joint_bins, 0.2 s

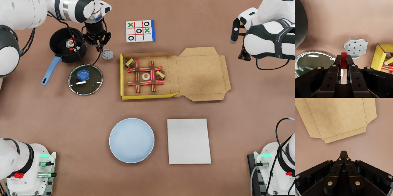R joints 2 -10 19 -147 4 138 -59, 412 -377 176, 2 -1 -100, 97 -24 2, 0. L joints -30 29 3 -107 -8 123 -26, 516 256 93, -23 0 -97, 7 -100 -2, 12. Camera -108 16 1032, 36 1 -93, 0 -100 -1

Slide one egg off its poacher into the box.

128 128 128 128 128 128 128 0 128 128 128 128 128 128 128 0
